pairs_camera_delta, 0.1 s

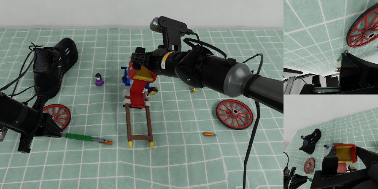R 13 -92 625, -42 -17 89, 89 14 44, 72. L -229 102 597, 49 47 74, 11 -87 48, 7. Camera 577, 1 -63 -77

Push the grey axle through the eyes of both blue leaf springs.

R: grip=-40 | L: position x=+7 y=-70 z=-1 rotation rx=+3.4 ry=-7.9 rz=+3.3 grip=-7
